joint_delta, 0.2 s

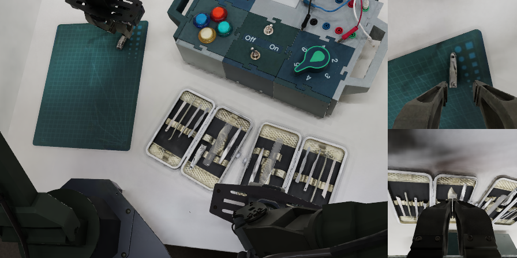R joints 88 15 43 -37 36 -49, 77 8 61, 32 4 -95, 18 98 10, 0. L joints 1 31 13 1 48 22, 411 302 44, -5 2 -100, -36 -93 0, 28. Camera -4 -1 712, 28 19 -94, 5 -98 -18

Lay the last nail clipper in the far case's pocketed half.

R506501504522504496500 L508504490493492503501
